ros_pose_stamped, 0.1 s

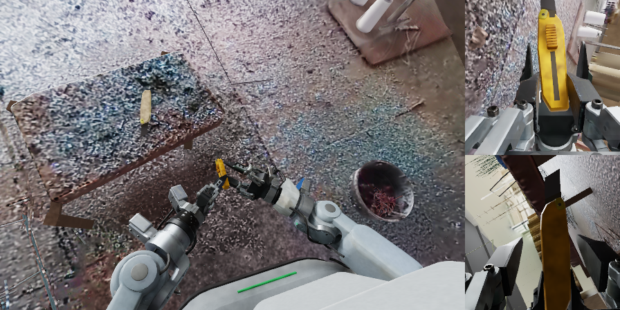R 340 38 239, 66 75 -7, -37 25 -89, 52. L 310 51 250, 55 -72 -42, 36 -26 90, 23. Camera 191 161 864, 28 -23 -93, -26 -95 16
right_pose: {position: {x: 0.3404, y: 0.0376, z: 0.2388}, orientation: {x: -0.608, y: 0.406, z: -0.089, w: 0.677}}
right_gripper: {position: 0.0524}
left_pose: {position: {x: 0.3105, y: 0.0509, z: 0.2496}, orientation: {x: 0.780, y: 0.322, z: 0.139, w: 0.518}}
left_gripper: {position: 0.0235}

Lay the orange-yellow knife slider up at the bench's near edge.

right_pose: {position: {x: 0.3395, y: 0.0374, z: 0.2367}, orientation: {x: -0.609, y: 0.409, z: -0.087, w: 0.675}}
right_gripper: {position: 0.0541}
left_gripper: {position: 0.0000}
